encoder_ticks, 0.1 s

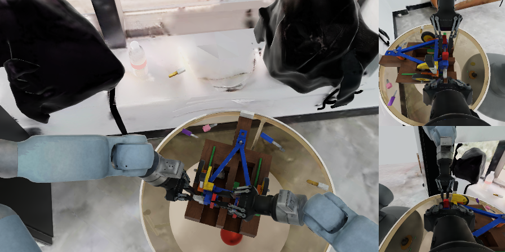R joints -145 -43 86 103 65 8 -31, 374 45 196, -10 86 -50, 99 11 0, 19. L joints -44 -29 95 -117 -56 29 27, 367 103 140, 6 -49 -87, -99 -12 0, 14. Camera 129 17 1232, 37 15 -92, 39 -92 0
400,1556,3026,3221,2790,2141,1692,19,1544,1720,3134,720,1410,2376,2359,14

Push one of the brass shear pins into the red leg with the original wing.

400,1556,3026,3221,2790,2141,1692,15,1542,1713,3136,721,1404,2377,2355,0
